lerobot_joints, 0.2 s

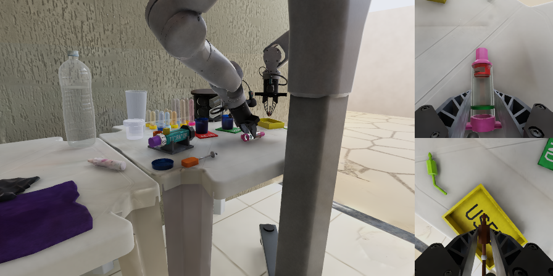R joints -20 -33 -19 -77 -5 -12 54, 377 -317 61, -5 9 -99, 83 55 1, 13. L joints 51 -64 -3 -86 -16 32 -31, 276 -74 11, -4 -50 -87, -100 8 0, 28. Camera -316 613 254, 75 -61 -27, -63 -78 -1
{"right_j1.pos": -19.6, "right_j2.pos": -33.4, "right_j3.pos": -18.5, "right_j4.pos": -77.2, "right_j5.pos": -4.5, "right_j6.pos": -11.9, "right_j7.pos": 54.1, "right_grip.pos": 16, "left_j1.pos": 51.1, "left_j2.pos": -63.8, "left_j3.pos": -3.4, "left_j4.pos": -86.1, "left_j5.pos": -15.7, "left_j6.pos": 32.5, "left_j7.pos": -30.7, "left_grip.pos": 34}

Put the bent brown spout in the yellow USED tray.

{"right_j1.pos": -20.5, "right_j2.pos": -34.6, "right_j3.pos": -18.8, "right_j4.pos": -75.4, "right_j5.pos": -4.7, "right_j6.pos": -12.1, "right_j7.pos": 52.9, "right_grip.pos": 0, "left_j1.pos": 51.1, "left_j2.pos": -63.8, "left_j3.pos": -3.4, "left_j4.pos": -86.1, "left_j5.pos": -15.7, "left_j6.pos": 32.5, "left_j7.pos": -30.7, "left_grip.pos": 58}
